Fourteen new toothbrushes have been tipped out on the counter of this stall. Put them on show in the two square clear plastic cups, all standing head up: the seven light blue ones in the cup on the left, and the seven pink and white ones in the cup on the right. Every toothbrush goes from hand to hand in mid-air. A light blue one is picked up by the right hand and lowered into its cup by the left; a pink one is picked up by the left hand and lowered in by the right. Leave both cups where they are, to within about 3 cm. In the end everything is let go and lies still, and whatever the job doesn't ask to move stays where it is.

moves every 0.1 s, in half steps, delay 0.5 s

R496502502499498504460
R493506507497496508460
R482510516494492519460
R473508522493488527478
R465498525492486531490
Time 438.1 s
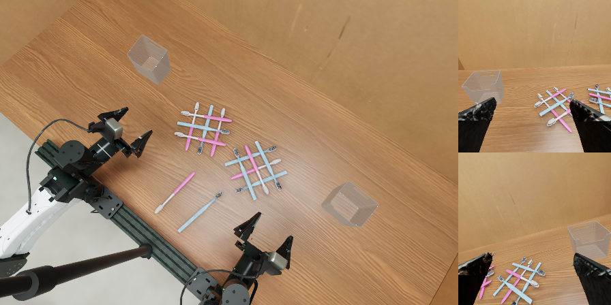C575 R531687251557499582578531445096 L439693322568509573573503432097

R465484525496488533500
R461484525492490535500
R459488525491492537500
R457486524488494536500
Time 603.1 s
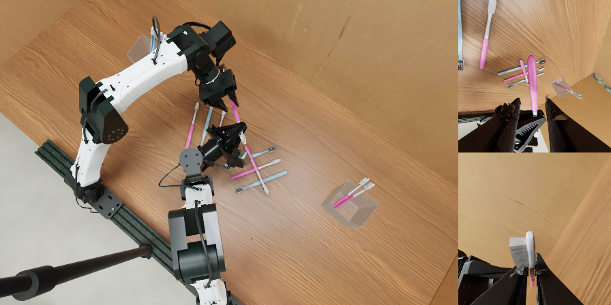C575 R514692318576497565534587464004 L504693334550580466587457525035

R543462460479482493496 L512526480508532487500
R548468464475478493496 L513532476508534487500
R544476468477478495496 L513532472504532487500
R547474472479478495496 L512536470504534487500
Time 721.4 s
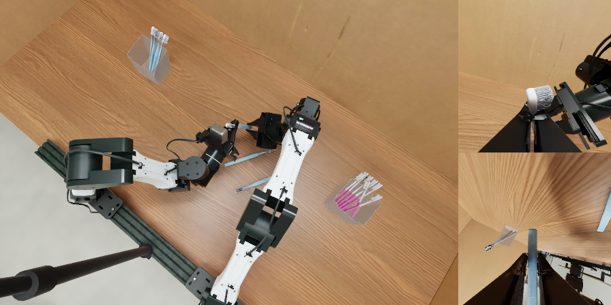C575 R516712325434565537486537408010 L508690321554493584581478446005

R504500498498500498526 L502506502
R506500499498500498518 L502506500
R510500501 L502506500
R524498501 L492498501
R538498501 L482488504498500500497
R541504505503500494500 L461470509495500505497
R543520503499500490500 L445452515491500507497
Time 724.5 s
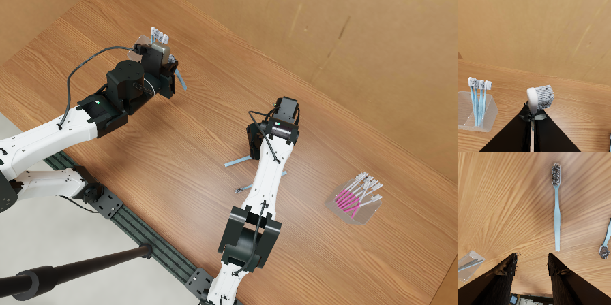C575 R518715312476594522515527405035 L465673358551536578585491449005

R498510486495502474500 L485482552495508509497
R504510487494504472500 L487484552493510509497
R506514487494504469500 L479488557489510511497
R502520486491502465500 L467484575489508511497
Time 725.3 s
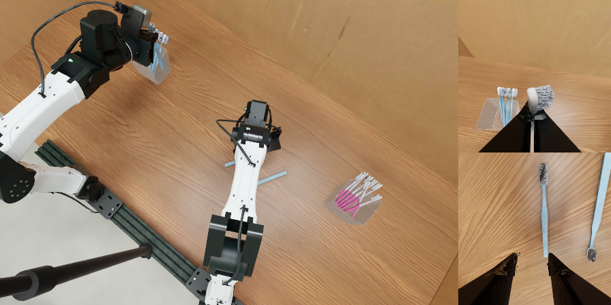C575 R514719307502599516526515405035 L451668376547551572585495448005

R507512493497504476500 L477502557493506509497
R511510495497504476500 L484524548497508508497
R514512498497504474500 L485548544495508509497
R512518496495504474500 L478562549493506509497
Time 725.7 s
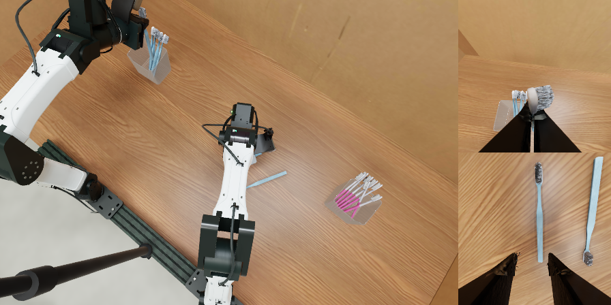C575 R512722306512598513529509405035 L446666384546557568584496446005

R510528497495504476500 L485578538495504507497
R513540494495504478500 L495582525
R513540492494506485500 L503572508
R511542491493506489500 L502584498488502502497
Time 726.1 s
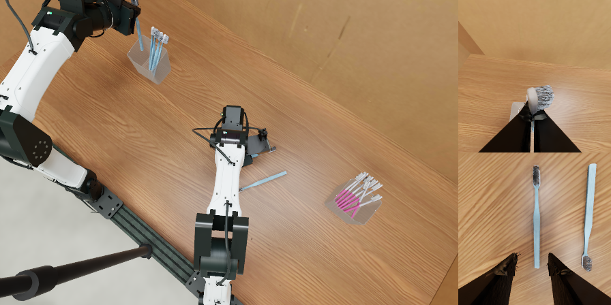C575 R512724305522597512532505405035 L440668392544562566584499445005

R509546493493506493500 L500580502492500501497
R509548491491504493500 L498594500492500501497
R507548489489504495500 L498602498490500501497
R507540491489504495500 L498598498490500501497
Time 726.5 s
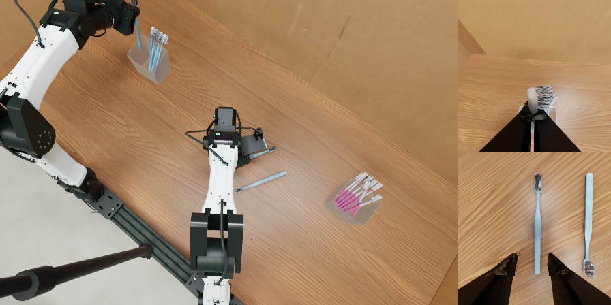C575 R512725305532594514533503406035 L437678397543563565583501444005

R505536491491504495500 L498592498488500502497
R505534493491504495500 L498584496488500502497
R505532493491504495500 L498564498490500501497
R505532493493504495500 L500558498490500501497
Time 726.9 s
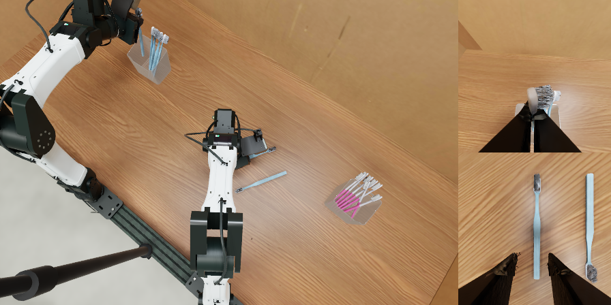C575 R512727306533593514533503405035 L437685397543561566583502444005

R505532493493504495500 L500556500492500501497
R505532491491504495500 L500560500490500501497
R505530491491504495500 L500562498490500501497
R505530493491504495500 L500556498490500501497
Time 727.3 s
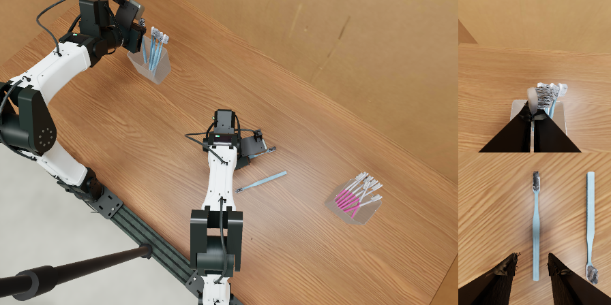C575 R512728305533594513533502405035 L437695396543562565583501444005

R505530493491504495500 L498552498490500501497
R505530493491504495500 L498552500490500501497
R505530493491504495500 L500548500490500501497
R505530493491504495500 L500546498490500501497
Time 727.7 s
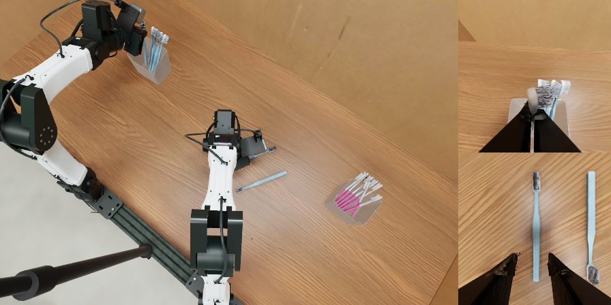C575 R512728305533593514533502405035 L437697397543562566583502444005

R505522495494504497500 L500542498490500501497
R504508499 L499540496490500501497
R502498504 L499540496490498501497
R502496504 L500540498490498501497
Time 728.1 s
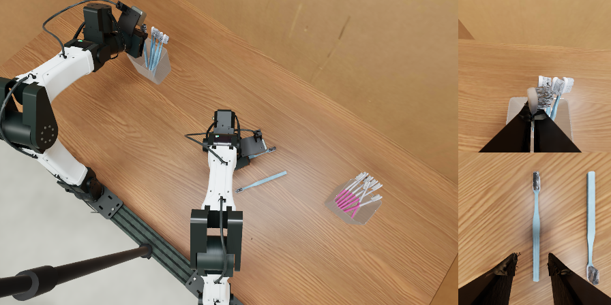C575 R512729305533593513532501405035 L436700397543562565583501444005

R502496504 L500538498490498501497
R502498504 L500536498492500501497
R501496504 L500536498492498501497
R501498504 L500536498490498501497
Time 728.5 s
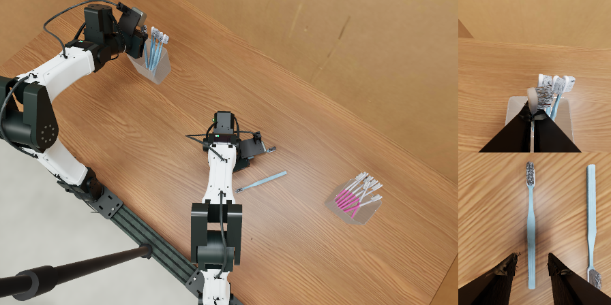C575 R513732304535593509531498405035 L436700396543562565583501444005

R501496504 L500534500490498501497
R502496504 L500534500492498501497
R501498504 L500534500492498501497
R501496504 L500534500492498501497
R501496504 L500534500492498501497
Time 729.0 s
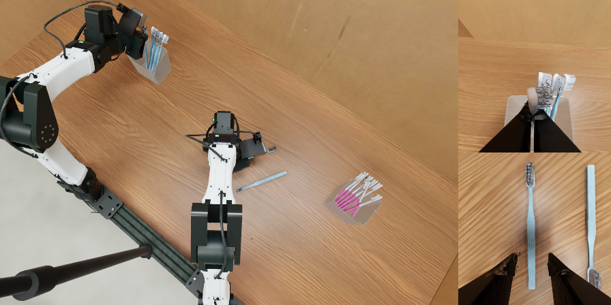C575 R513732304535593509531498405035 L436701396543563565583501444005

R501496504 L500534500492498501497
R501496506 L500534500490498501497
R501498504 L500534500490498501497
R501496506 L500528500492498501497
R501498506 L500522500494498501497
R501496506 L500522500494500501497
R501496506 L500522500494498501497
R501496506 L500522500494498501497
R501496506 L500522500494498501497
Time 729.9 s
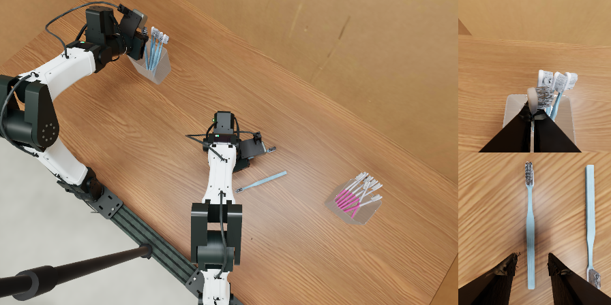C575 R513732304535593509531498405035 L436702396543563564583501444005

R501498506 L500522500494500501497
R501496506 L500522500494498501497
R501496506 L500518500
R501496506 L500514500
R501498506 L500514500
R495510505 L500514500
R490522501 L500512500
R488526500 L500508500
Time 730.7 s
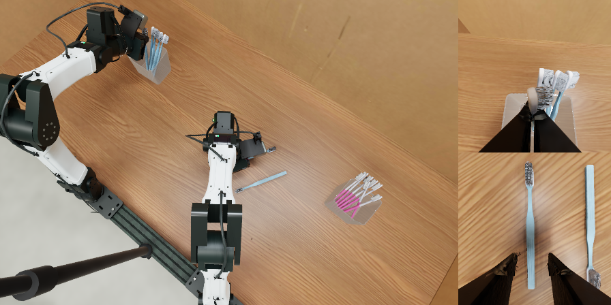C575 R513732304535593509531497405035 L436704396543564564583500444005

R491530493
R496534488
R500536486496498499500
R500536484
R500528484494496499500
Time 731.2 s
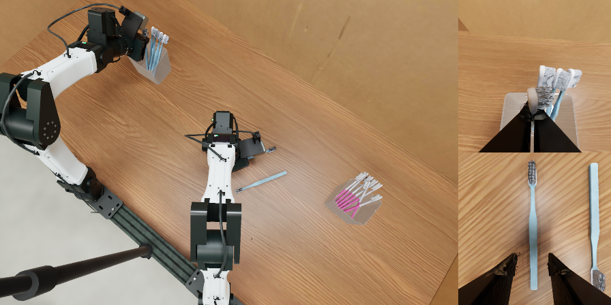C575 R512733305535593511531499405035 L436705396543565563583500444005

R500526484
R498528486
R500524486
R500522484
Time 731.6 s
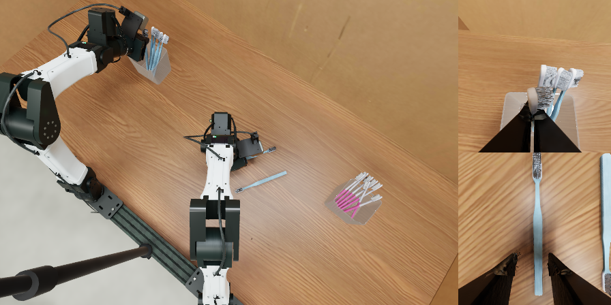C575 R511736306535593512531500405035 L436705396542565563583500445005

R500516486496498501500
R500516486496500501500
R500516486
R500516486
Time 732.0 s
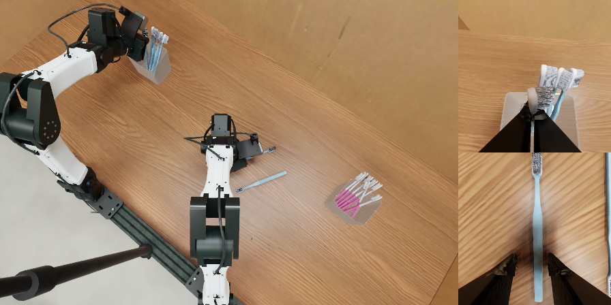C575 R511738306535593511531500405035 L436705396542565563583500445005

R500516486
R500516484
R500516484
R500516484
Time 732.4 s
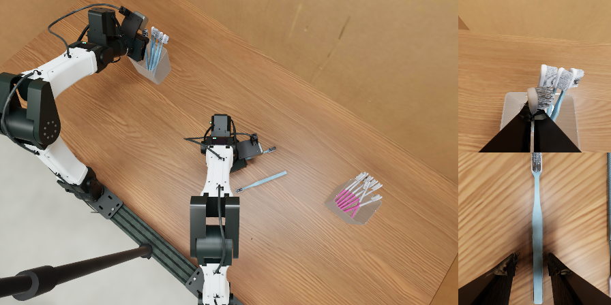C575 R511739306536593512531500405035 L436705396542565563583500445005

R498516484
R498516484
R500516484
R500516484
R498516484
R500516484
R500516484
R498516484
R500516484
R500516484
R500516484
R498516484
R498516484
R500516484
R500516484
R500516484
R500516484
R500516484
R498516484
R498516484
R498512484496500502465 L500500500500502500521
R498508484496500502465 L500500500500502500521
R498508482495500505488 L502500500500502500514
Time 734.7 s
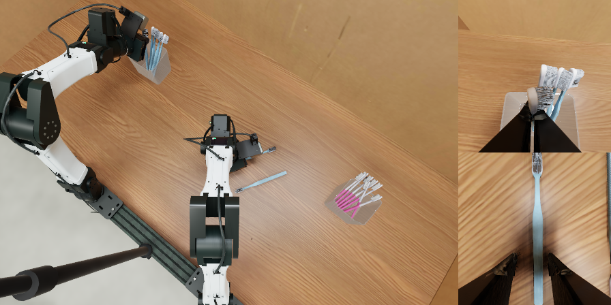C575 R512739306536592512531500405035 L436705396542565563583500445005

R498506482495500505490
R498506482495500505490 L497486490
R498506484495500505490 L490472481
R501496492495502505490 L488444469502504498500
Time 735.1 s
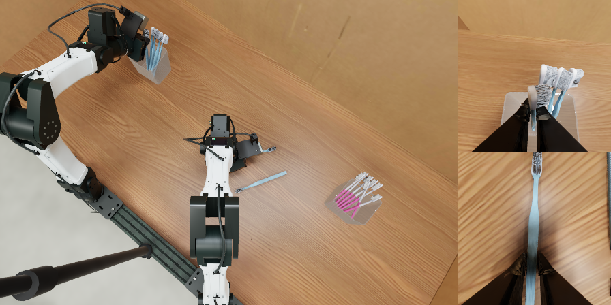C575 R512739306537592513531500405011 L436705396542565563583500445024

R504488499 L487410463505506495500
R505478511499502504490 L487382461509508495500
R505476524505502505490 L491394475511508495500
R504456528509502505490 L513402472509512493500
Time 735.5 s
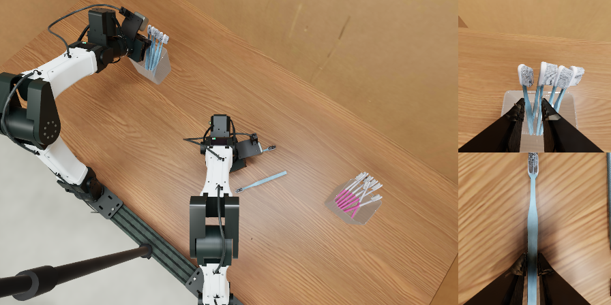C575 R512739306537592513531500405011 L436707395542568561583498445024

R505438522511502505490 L529410460503514494500
R505422524514502502490 L544406446501514492500
R507422525516502502490 L544406462507512491500
R508412527527494505490 L555414461505514489530
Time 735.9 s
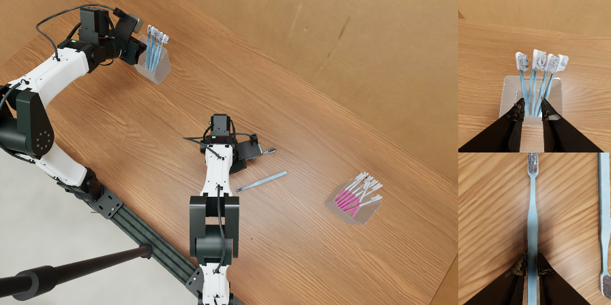C575 R511737305536593509531497405010 L433699387543571556583495444024

R509408523535486506490 L561428454499514490530
R507414511535482506490 L566434449497514490514
R504430499529478504490 L568432449496514488500
R500444498527474503490 L570432447495512489500
